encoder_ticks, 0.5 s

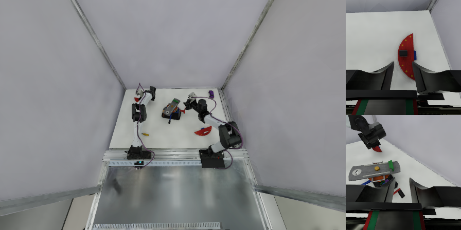R joints 19 88 46 33 -19 -10, 419 -105 200, 77 62 -15, 63 -77 12, 42. L joints -10 147 126 -53 -60 -82, 552 340 55, 28 83 -49, 96 -24 15, 54. Camera -146 2 970, 49 1 -87, -1 -100 -2
2267,3052,2569,2428,1833,1935,42,1937,3721,3479,1446,1367,1120,54

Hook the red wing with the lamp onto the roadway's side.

2267,3052,2569,2428,1833,1935,41,1967,3718,3444,1529,1382,1174,55
